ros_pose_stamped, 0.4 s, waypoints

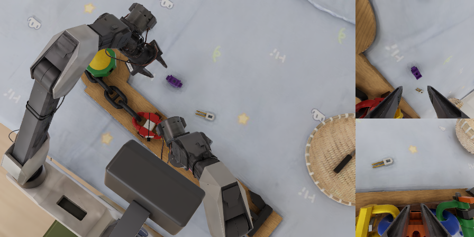R 281 -42 75, 22 -25 -94, -13 -97 22, 20. L 418 213 102, 11 -51 -86, 88 -35 33, 46. Camera 167 -38 1190, 15 11 -98, 58 -82 0
right_pose: {position: {x: 0.2810, y: -0.0415, z: 0.0750}, orientation: {x: 0.985, y: -0.050, z: 0.118, w: 0.120}}
right_gripper: {position: 0.0198}
left_pose: {position: {x: 0.4175, y: 0.2134, z: 0.1020}, orientation: {x: 0.818, y: 0.509, z: -0.088, w: 0.254}}
left_gripper: {position: 0.0462}

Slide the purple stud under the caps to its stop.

right_pose: {position: {x: 0.2811, y: -0.0416, z: 0.0750}, orientation: {x: 0.984, y: -0.051, z: 0.118, w: 0.120}}
right_gripper: {position: 0.0000}
left_pose: {position: {x: 0.4303, y: 0.2325, z: 0.0793}, orientation: {x: 0.665, y: 0.651, z: -0.239, w: 0.279}}
left_gripper: {position: 0.0410}
